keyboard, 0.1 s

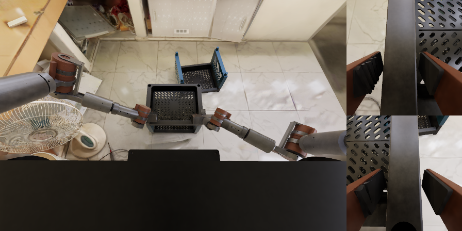R 175 845 335, -1 85 53, 100 2 0, 50. L -172 846 352, -3 84 53, 100 3 0, 49. Base. Head 0 68. Camera 1112, 0 93 37, 100 0 0

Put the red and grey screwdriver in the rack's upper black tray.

R> x1 L> x1
